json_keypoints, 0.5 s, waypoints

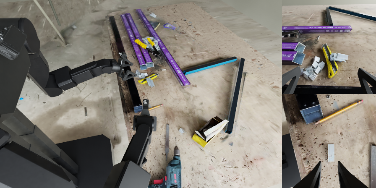R 430 -15 66, 14 47 -87, 96 -28 1, 29. L 436 336 116, 93 3 -37, 3 -100 -1, 99. Camera 328 -397 757, 14 63 -76, 98 -21 0
{"right": {"points": [413.3, -71.3, 170.3, 406.8, -7.9, 65.7, 453.9, -21.5, 66.0]}, "left": {"points": [324.9, 331.6, 160.2, 438.4, 276.1, 115.5, 434.4, 395.3, 116.4]}}

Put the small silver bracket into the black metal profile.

{"right": {"points": [409.7, -68.9, 121.6, 402.5, -4.6, 17.5, 450.6, -18.3, 17.7]}, "left": {"points": [324.9, 331.4, 160.1, 438.4, 275.9, 115.3, 434.4, 395.1, 116.4]}}
